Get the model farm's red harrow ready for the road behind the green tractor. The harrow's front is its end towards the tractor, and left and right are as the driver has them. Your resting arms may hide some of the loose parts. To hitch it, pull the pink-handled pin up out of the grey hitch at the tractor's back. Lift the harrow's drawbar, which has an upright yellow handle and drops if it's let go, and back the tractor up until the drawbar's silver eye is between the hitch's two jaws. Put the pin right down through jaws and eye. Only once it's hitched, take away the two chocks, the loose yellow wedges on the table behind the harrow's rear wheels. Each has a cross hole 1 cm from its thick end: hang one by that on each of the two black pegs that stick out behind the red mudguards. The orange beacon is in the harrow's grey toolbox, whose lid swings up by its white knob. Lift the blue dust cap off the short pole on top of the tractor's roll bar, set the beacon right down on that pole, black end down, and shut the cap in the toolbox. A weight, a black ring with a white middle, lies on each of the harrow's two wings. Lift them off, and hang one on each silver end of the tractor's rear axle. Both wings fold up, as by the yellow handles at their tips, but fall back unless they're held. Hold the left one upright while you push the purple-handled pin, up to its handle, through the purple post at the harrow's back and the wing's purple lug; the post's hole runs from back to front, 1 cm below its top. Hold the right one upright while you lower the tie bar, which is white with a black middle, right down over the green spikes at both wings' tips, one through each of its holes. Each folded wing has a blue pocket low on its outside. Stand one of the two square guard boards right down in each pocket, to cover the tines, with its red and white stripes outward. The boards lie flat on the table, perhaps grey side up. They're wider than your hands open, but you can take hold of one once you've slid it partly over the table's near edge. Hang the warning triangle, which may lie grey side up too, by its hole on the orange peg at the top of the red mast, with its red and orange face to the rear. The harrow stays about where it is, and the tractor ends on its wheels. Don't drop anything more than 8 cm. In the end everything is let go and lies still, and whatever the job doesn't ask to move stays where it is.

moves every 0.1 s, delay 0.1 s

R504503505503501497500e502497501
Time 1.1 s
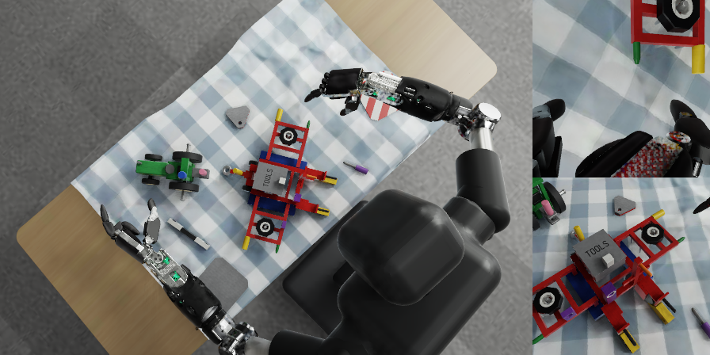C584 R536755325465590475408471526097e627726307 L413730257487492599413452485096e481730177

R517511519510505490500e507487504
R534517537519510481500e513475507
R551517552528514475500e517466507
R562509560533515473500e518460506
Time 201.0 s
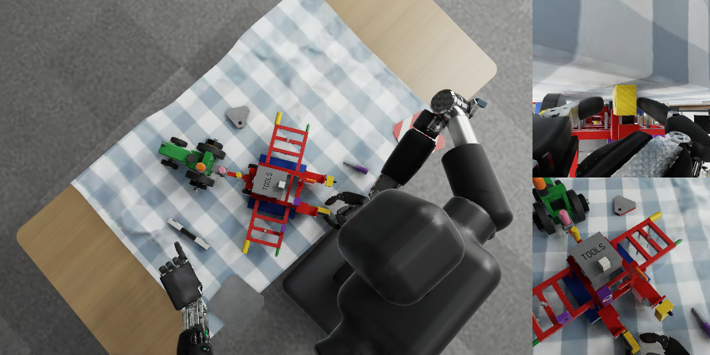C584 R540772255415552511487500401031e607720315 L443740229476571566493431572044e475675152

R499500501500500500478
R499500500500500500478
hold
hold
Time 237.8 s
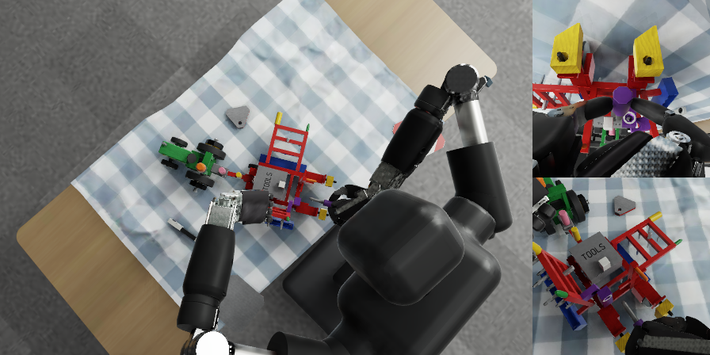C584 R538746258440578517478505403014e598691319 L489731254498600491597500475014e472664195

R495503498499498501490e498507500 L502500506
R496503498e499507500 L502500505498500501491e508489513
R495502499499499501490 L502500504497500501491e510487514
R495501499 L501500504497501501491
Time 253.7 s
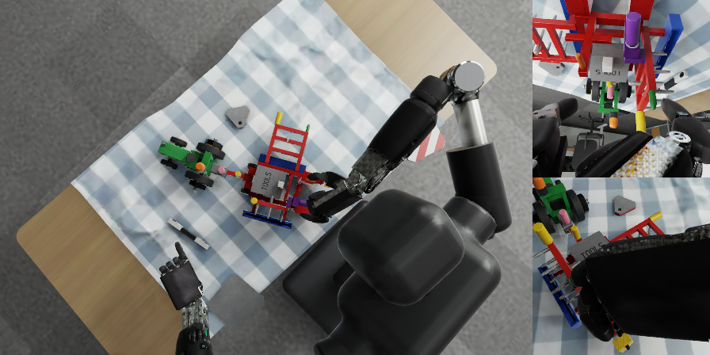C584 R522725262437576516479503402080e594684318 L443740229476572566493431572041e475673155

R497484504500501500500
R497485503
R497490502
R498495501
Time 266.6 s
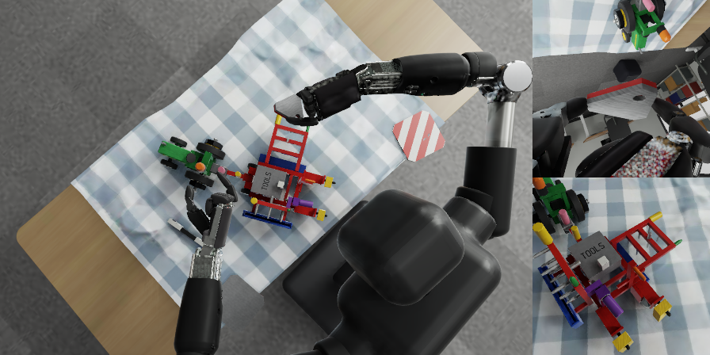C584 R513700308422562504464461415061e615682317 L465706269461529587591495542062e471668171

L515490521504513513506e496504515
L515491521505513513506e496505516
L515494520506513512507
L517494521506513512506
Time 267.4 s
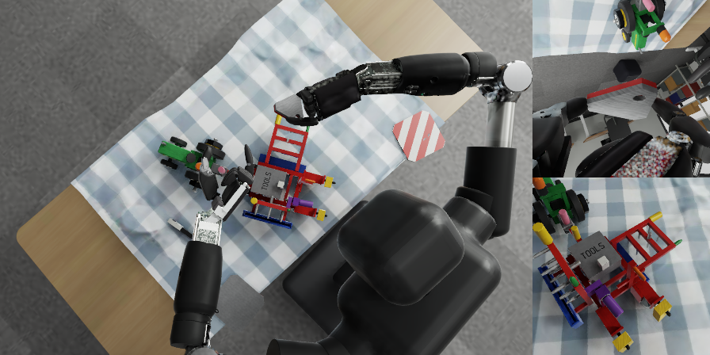C584 R513700308422562504464461415061e615682317 L478700286491500600596526509072e469671188

L523507521513510508509e497528522
L522510520514509505507
L522511517514507503508
L520510514513505502506
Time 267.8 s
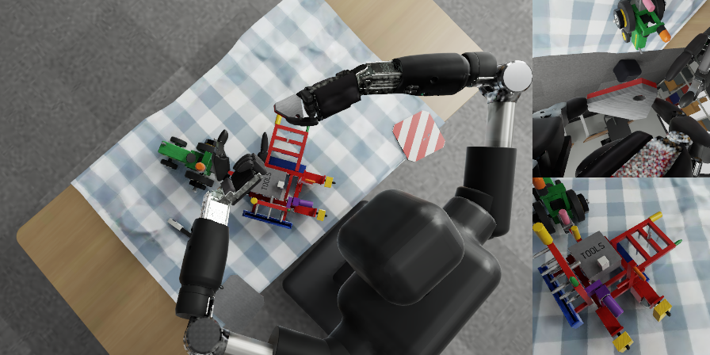C584 R513700308422562504464461415061e615682317 L487702294505479598593536503080e468680197

L517509510510505501505e501533511
L509506506505503499500e500528503
L505507504504501498506
L507506505506501500506
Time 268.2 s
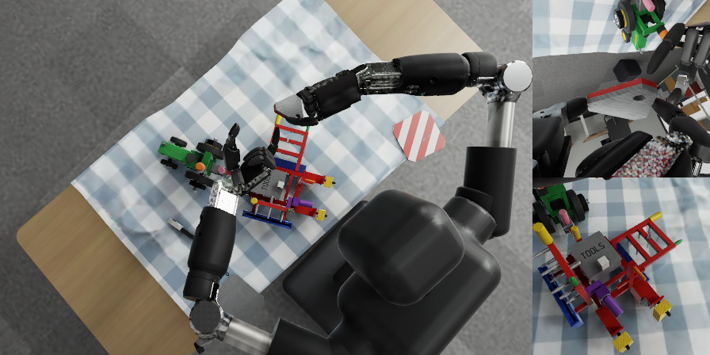C584 R513700308422562504464461415061e615682317 L492705298511467594593537502084e469690202

L508506505505502500500
L506505504504501499500
L506505503504501499500e503522501
L506504503504501499500e504522501
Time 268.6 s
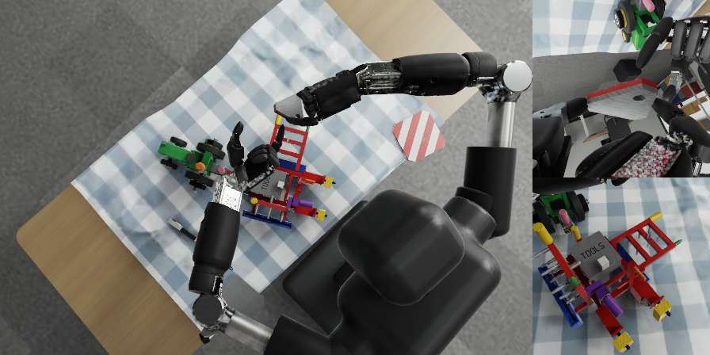C584 R513700308422562504464461415061e615682317 L495706299513460591593537503086e470696204

L504505503503501499500
L505504503503501499500
L504503502
L502502501e503513499
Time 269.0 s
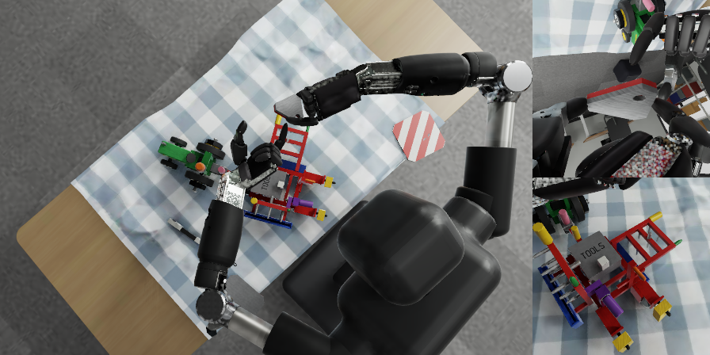C584 R513700308422562504464461415061e615682317 L497708300514456589593536504086e471703204

Le502509498
hold
hold
hold
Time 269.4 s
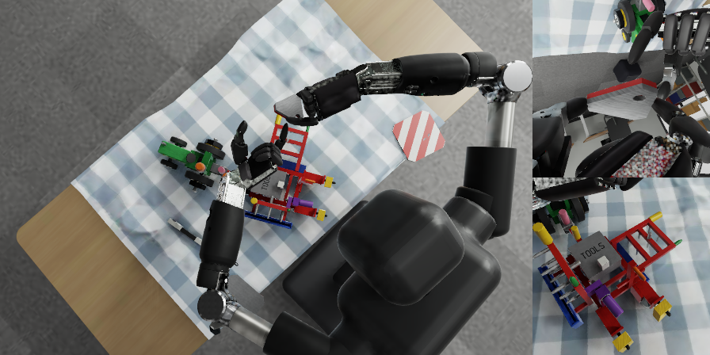C584 R513700308422562504464461415061e615682317 L497708300514456589593536504086e472705204

hold
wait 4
L512498503500501500494
L522496506500502500494
L520495505
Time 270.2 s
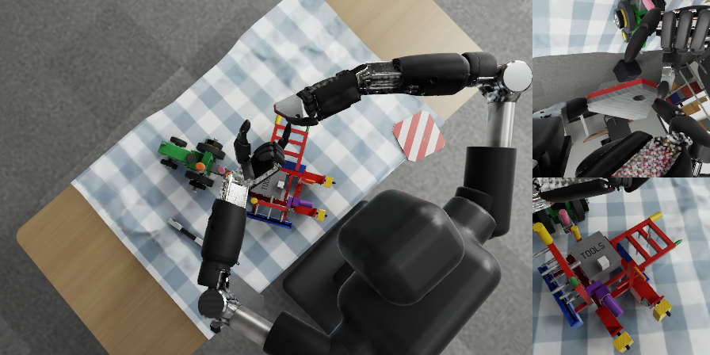C584 R513700308422562504464461415061e615682317 L500708301514456588593536503086e472706205

L515493505500501499494e505511504
L512493506500500499494e505511504
L511495505
L509495504499501500500
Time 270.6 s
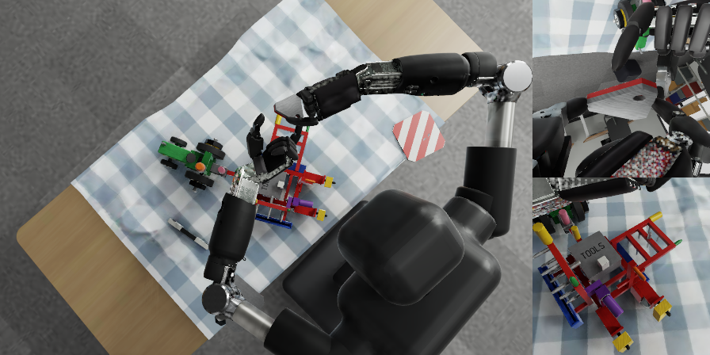C584 R513700308422562504464461415061e615682317 L506705304515456588594535502080e474709207

L506496503
L504492505e503503504
L504489509e504502507
L502493506500500499468
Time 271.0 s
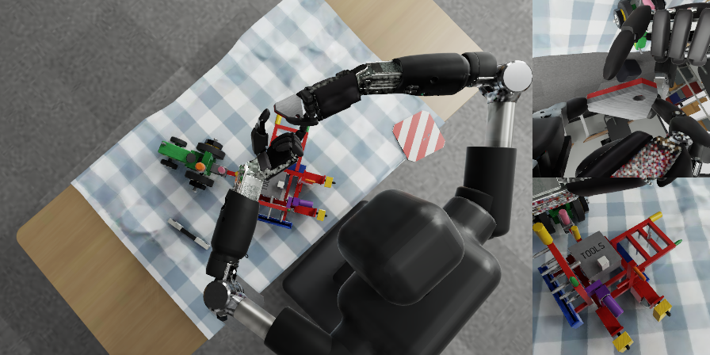C584 R513700308422562504464461415061e615682317 L509702306516456588593536500080e475709209

L501497502500500500468
L500500500500500500490
L500500500500500500490
L500500500500500500490
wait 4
R500500500500500500526
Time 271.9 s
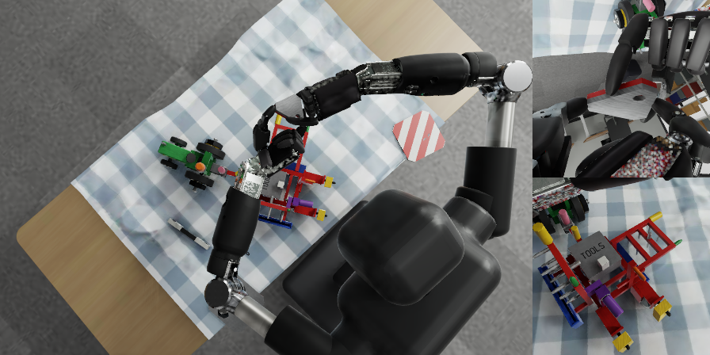C584 R513700308422562504464461415061e615682317 L509701307516456588594535501061e475709210

R500500500500500500526
R500500500500500500515
R500500500500500500505
hold
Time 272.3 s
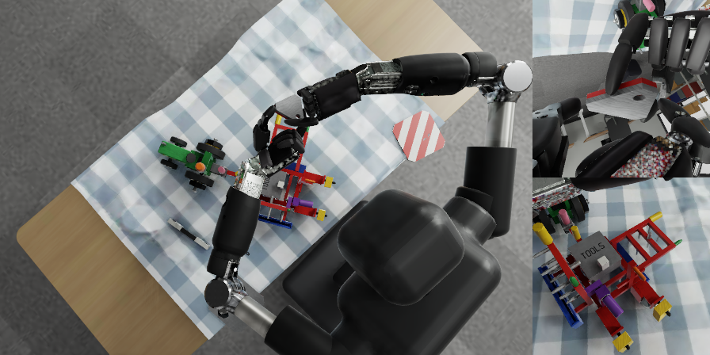C584 R513700308422562505464461415075e615682317 L509701307516456588594535500061e475709210

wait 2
R501494502
R502488503
R502485504
R502488504
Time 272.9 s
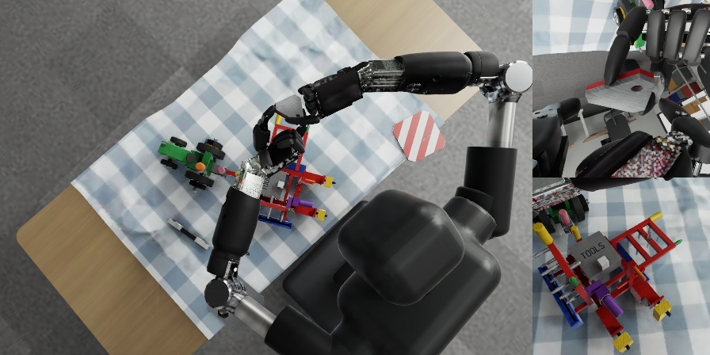C584 R513697309422562504464461415075e615682317 L509701307516456588594535500061e475709210

R502489507497504500500
R502489509494508501500
R502491507495507501500
R502494506493508501494
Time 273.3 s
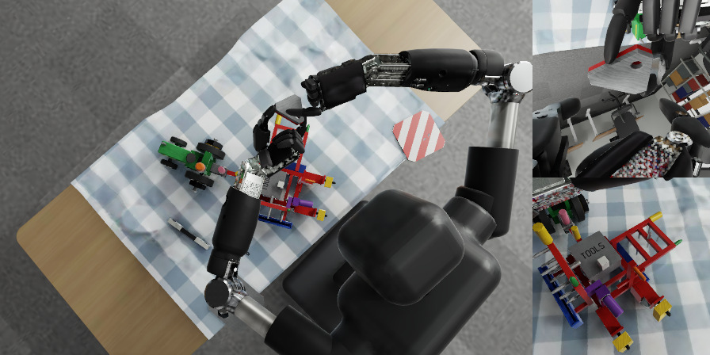C584 R514693311422562506459456420075e616681317 L509701307516456588594535500061e475709210

R501494507490512501494
R501496508489514500493
R501496507490514501495
R501497507490513501493
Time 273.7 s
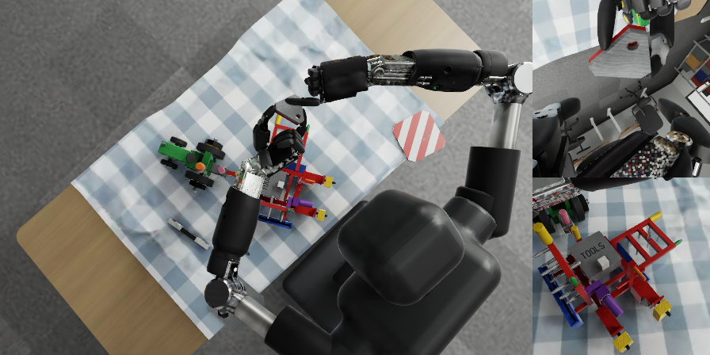C584 R514690314422562511447445436072e618681316 L509701307516456588594535500061e475709210

R501497506489513501495
R501497505491511500492
R501498504493508500495
R501498504494507501500
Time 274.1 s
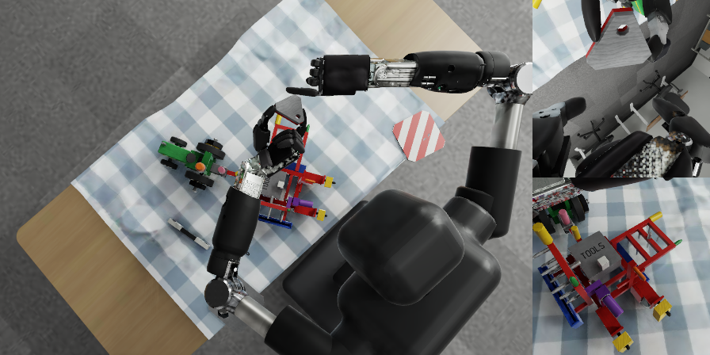C584 R514689317424563516438437454062e619681316 L509701307516456588594535500061e475709210

R501499503495506500500
R501499503495506500495
R501498503495507500494
R501499503495507500500
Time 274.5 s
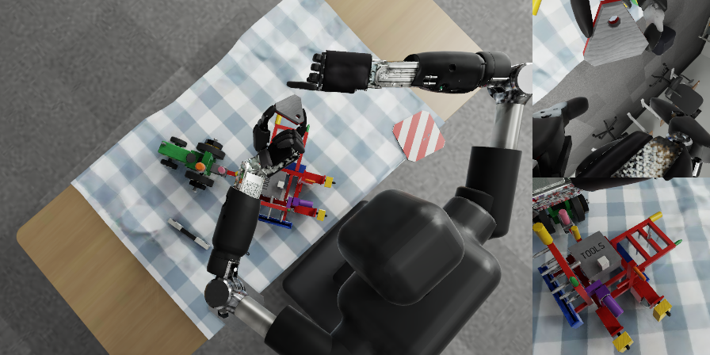C584 R515688318425564518434433466057e619681316 L509701307516456588594535500061e475709210

R500498503494507501500
R500499502496504500500
R500500501497504500495
R500499502495506500495
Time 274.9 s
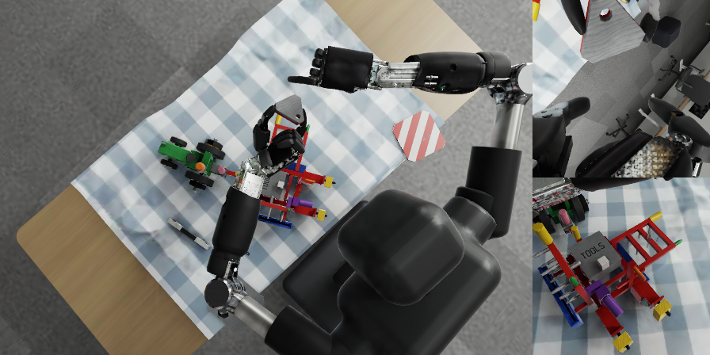C584 R515688320427565521432431476054e619681316 L509701307516456588594535500061e475709210

R500499502494506500500
R500499502495506501500
R500499500497503500500
hold
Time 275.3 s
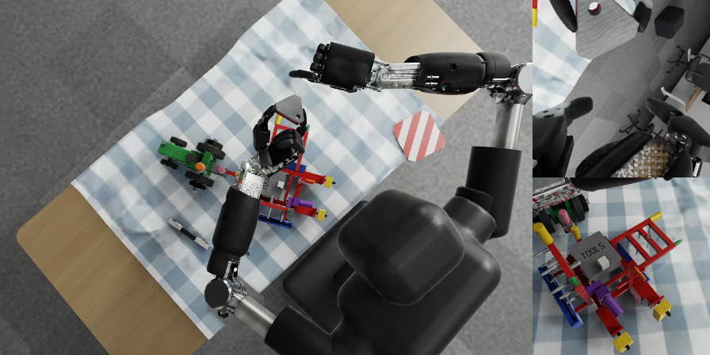C584 R515687321428566522431429487051e619681316 L509701307516456588594535500061e475709210

hold
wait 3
R500501500e500501500
R500505501e501503500
R501511503499500500500e501506501
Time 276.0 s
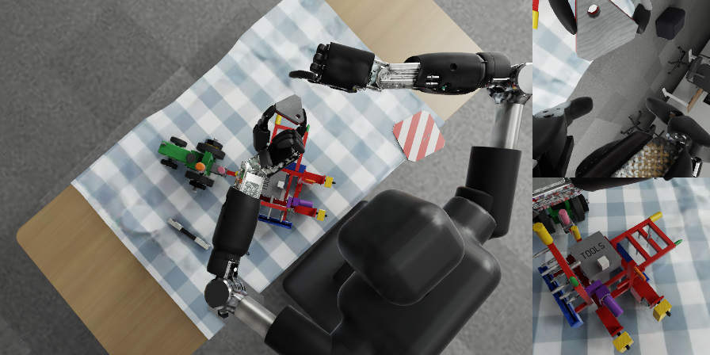C584 R515687321428566522431429488051e619682316 L509701307516456588594535500061e475709210

R501515503498500501500e503509501
R502519504497499501500e504511501
R504523505497499500500e505513501
R506526507497500500500e507514500
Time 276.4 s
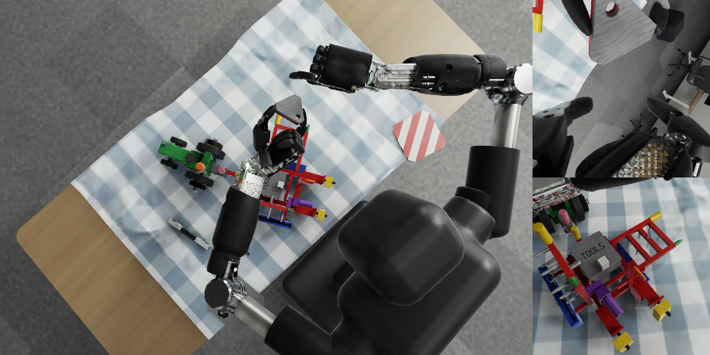C584 R516694322428566519431428489051e620685316 L509701307516456588594535500061e475709210

R508529507496501501500e509515499
R510531508496501501500e510516498
R513532509497501501500e512517497
R515533510497502501500e514517496
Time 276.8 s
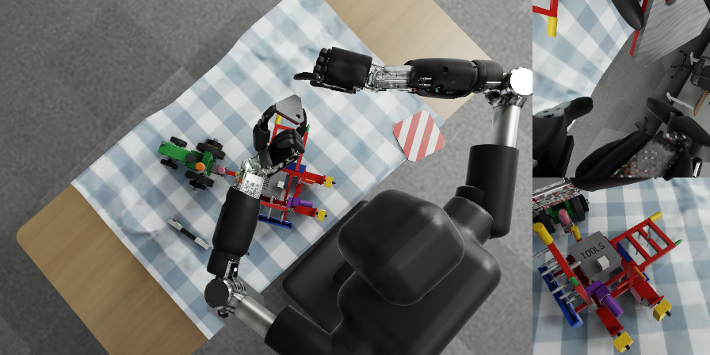C584 R519705326427566517432427493051e624691316 L509701307516456588594535500061e475709210

R518533510496503500500e515516495
R520533510497503500500e516514493
R522532511498503500500e517512492
R524531510498504500500e518511491
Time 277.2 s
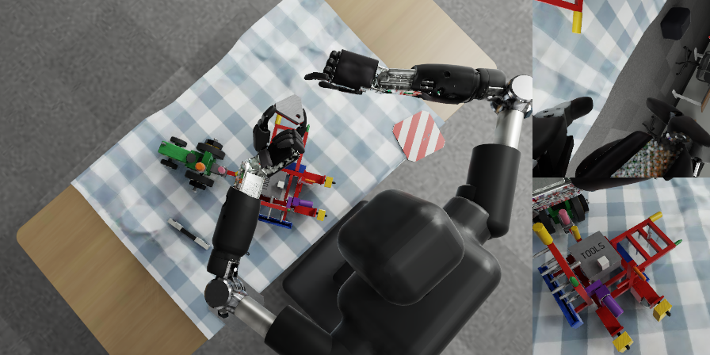C584 R528720331427566517433426500051e631698313 L509701307516456588594535500061e475709210

R525529510498504500500e518509490
R526528509499504499500e517506490
R526526508499504499500e517504490
R526523507500503499500e516503490
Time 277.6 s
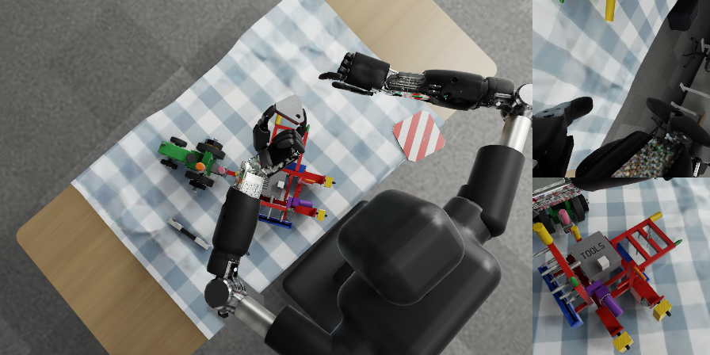C584 R537730335428566520433426504051e637701310 L509701307516456588594535500061e475709210

R525520506501503498500e515501490
R522517505500503498500e513500491
R519514503e511499492
R516511503501502499500e509499494
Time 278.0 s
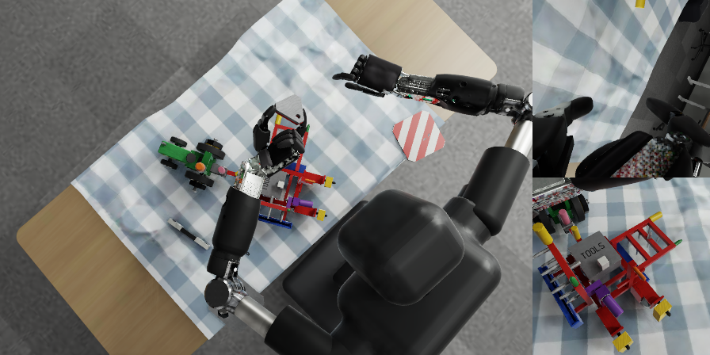C584 R546738337430568523432427507051e643702306 L509701307516456588594535500061e475709210

R512508502e506499495
R507505501e504499497
R503502500e502500499
hold
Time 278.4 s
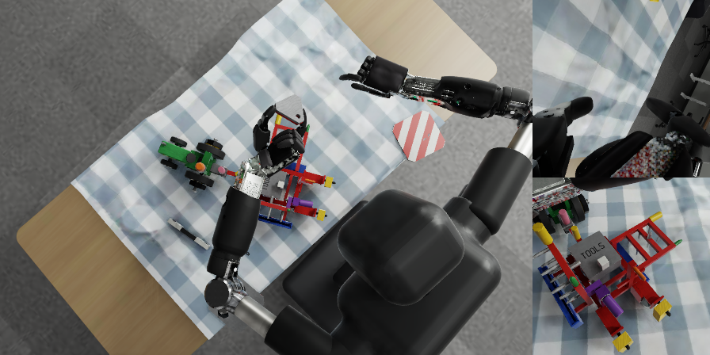C584 R550740338431568524431428508051e645701304 L509701307516456588594535500061e475709210

hold
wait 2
L509497492498502495490
L518494483496504489490
L522495478494504485490
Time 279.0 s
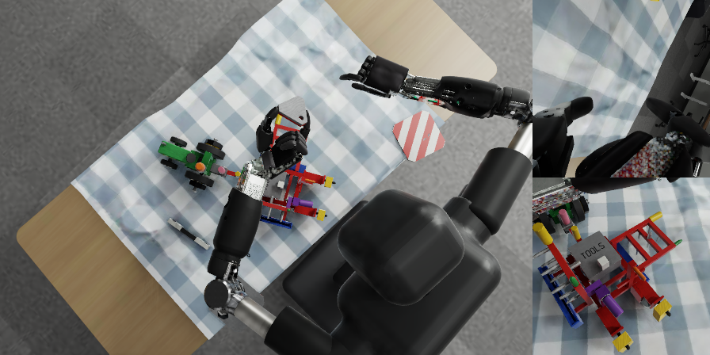C584 R551740338431568525431428507051e645701304 L512700305516457589595530498061e475709209

L522497478493504483490
L522499479493503482490
L521501481493501482490e505521488
L519503483493500482490e507523490
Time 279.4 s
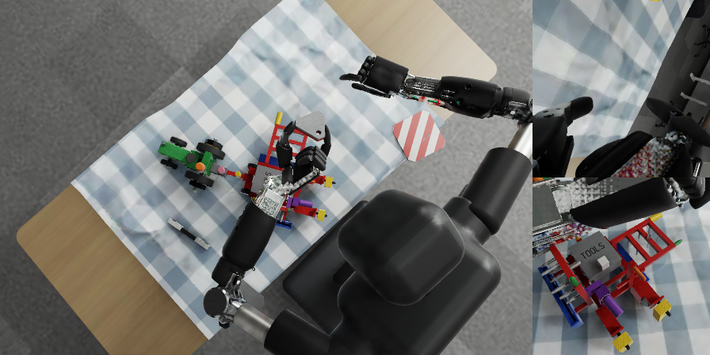C584 R551740338431568525431428507051e645701304 L521698296510462592600505492061e475714204

L519505484492500482490
L518506486492499482490
L517507488492498482490
L516509490491497483490
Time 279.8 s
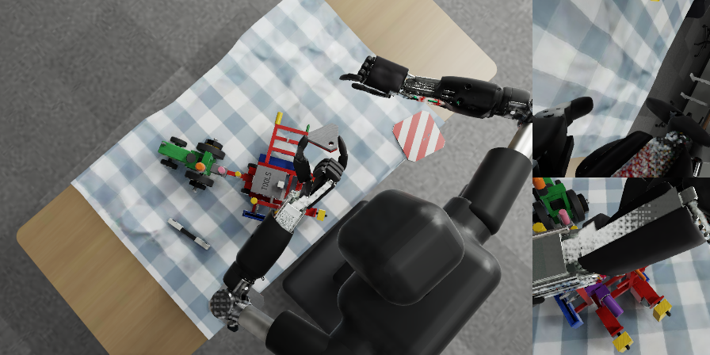C584 R551740338431568525431428507051e645701304 L528700290499471596598479495061e478722201

L515510491491497483490
L514511491491496483490
L513512492491495483490
L512512493492495484490
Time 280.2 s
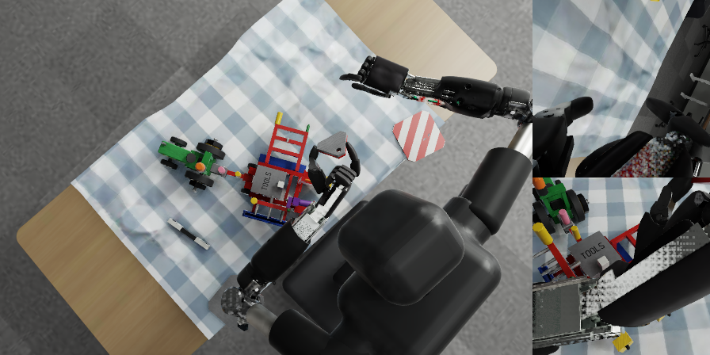C584 R551740338431568525431428507051e645701304 L534704287487485598589455505061e484730200

L512513493492495484490
L511514492491495483490
L510515492491494483490
L508517492492493484490
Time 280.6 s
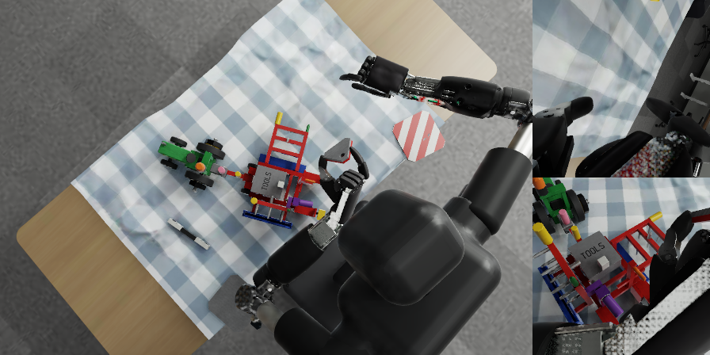C584 R551740338431568525431428507051e645701304 L538709284477502597575437519061e491738200

L507518491493493484490
L505520490493493483490
L504522490493492483490
L501524490493491484490
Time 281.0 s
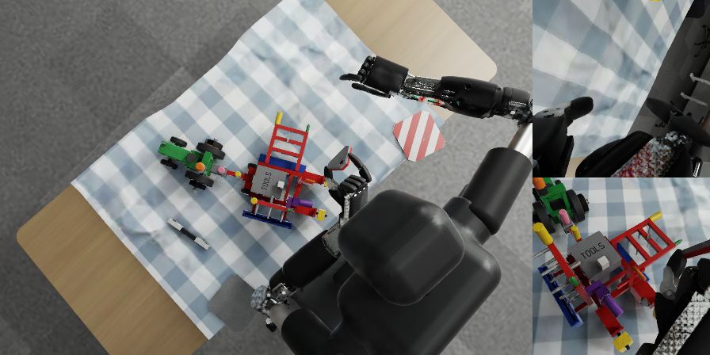C584 R551740338431568525431428507050e645701304 L540717280468518593556424534061e501745196

L499527490493490484490
L497530489493489485490e543520470
L496531489494489486490e548518466
L496522493496492490490
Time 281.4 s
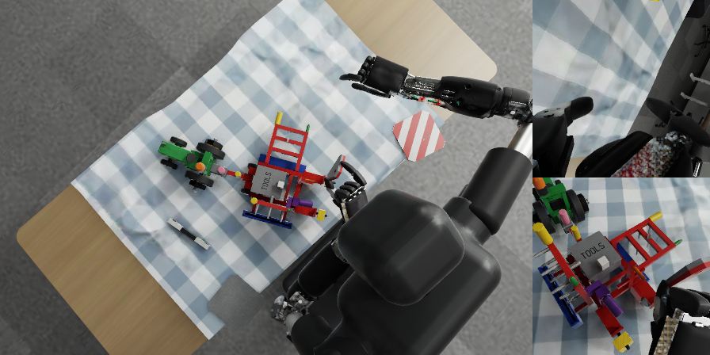C584 R551740338431568525431428507050e645701304 L539727276461533586533418547061e513752188

L496517494497494492490
L495518494497493492490e529504482
L495519494496493492490e535504480
L497515495496494493490
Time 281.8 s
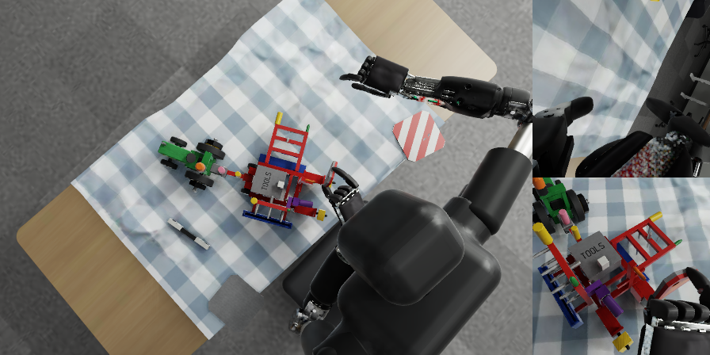C584 R551740338431568525431428507050e645701304 L537735273457542580518417553061e524754181

L496511497498496496490
L494509498499497497490
L494508498499498497490e515500492
L495506498499498498490e517500492
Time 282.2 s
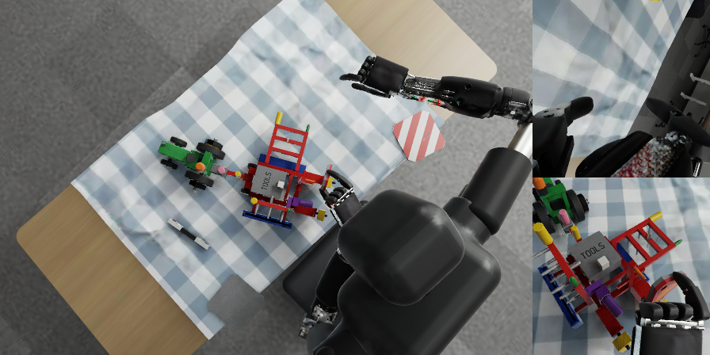C584 R551740338431568525431428507050e645701304 L535739272456546577510417555061e530755177

L496507498498497497490
L497506499498498498490
L496506499499498498490
L497505499
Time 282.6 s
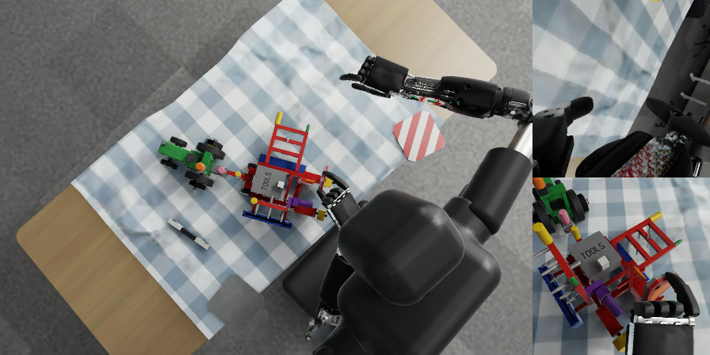C584 R551740338431568525431428507050e645701304 L534741272455549575506418557061e534755175

L498503500e508499497
Le508499497
hold
hold
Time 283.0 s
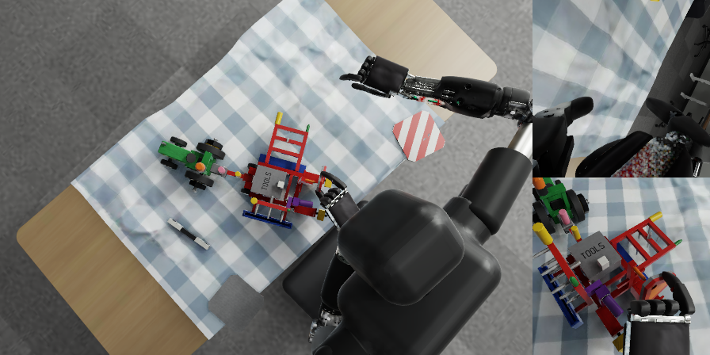C584 R551740338431568525431428507050e645701304 L533742272455549574505418557061e535755175

hold
L500501500499500499490
L499501500
L497499501
L496498501
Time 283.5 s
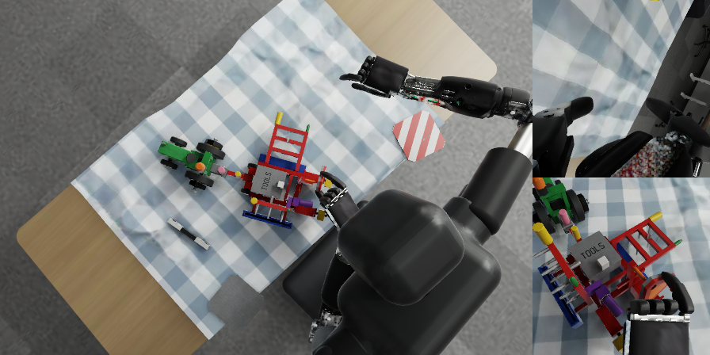C584 R551740338431568525431428507050e645701304 L533742272455550574504419558061e536754174

L497498500e505500499
L498500499e506499497
L498502499
L499503500
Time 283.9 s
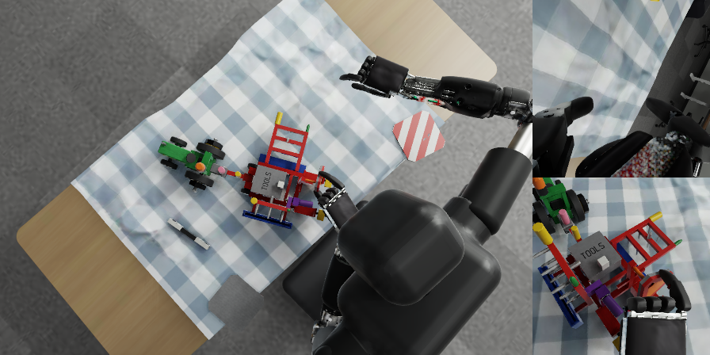C584 R551740338431568525431428507050e645701304 L532742272455550574504418558061e537754174

L499502501
L499502502
L499501502
L499499503
